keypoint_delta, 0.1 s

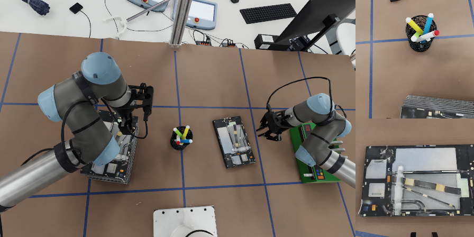R 542 884 313, -24 97 -6, -23 0 97, 24. L -36 735 284, 23 97 -2, -5 -1 -100, 88. Camera 980, 16 92 37, 99 -17 0

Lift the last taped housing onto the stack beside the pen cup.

R500500500501500496499500504 L605541520504501506489499506
